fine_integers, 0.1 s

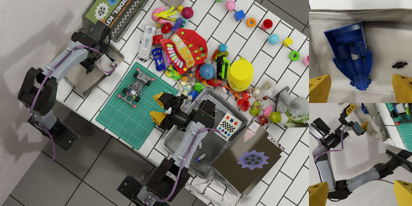R 311 -53 181, -13 96 -25, -56 -28 -78, 76. L 336 252 53, 2 -2 -100, -100 7 -2, 71. Camera 213 -105 1422, 8 5 -100, 60 -80 1
31130,-5291,18101,-17978,4578,5412,7575,33616,25215,5337,-21449,22944,-424,7074

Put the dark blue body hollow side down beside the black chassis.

31130,-5290,18098,-17976,4581,5420,7506,34289,24607,5230,-21643,22734,88,7074
